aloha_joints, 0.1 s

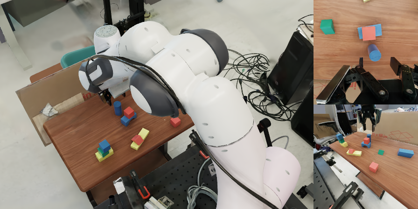R joints 18 37 -14 -108 12 143 -11, 632 57 93, 0 0 -100, -14 99 0, 62. Camera -125 345 1146, 50 -31 -81, -53 -85 0
[0.317, 0.638, -0.240, -1.877, 0.216, 2.496, -0.185, 0.71]

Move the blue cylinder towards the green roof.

[0.315, 0.636, -0.236, -1.883, 0.219, 2.503, -0.188, 0.71]
